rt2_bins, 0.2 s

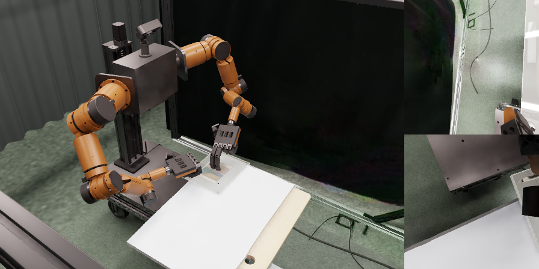R 275 -116 34, -13 26 -96, -89 -45 0, 0, tips -93 -87 134, -86 -94 125, -43 -76 100, -37 -90 42, -19 -109 34. L 339 156 32, -9 41 -91, 72 -61 -34, 151, tips -95 46 167, -185 204 101, -161 229 98, -37 91 43, -18 109 35. Camera 1210 -1358 1351, -46 68 -56, 83 56 0

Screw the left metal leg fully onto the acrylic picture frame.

0 127 129 128 124 116 128 255 128 128 128 128 128 128 128 128 128 128 128 128 128 128 128 128 128 128 128 128 128 0 128 128 128 128 128 128 128 128 128 128 128 128 128 128 128
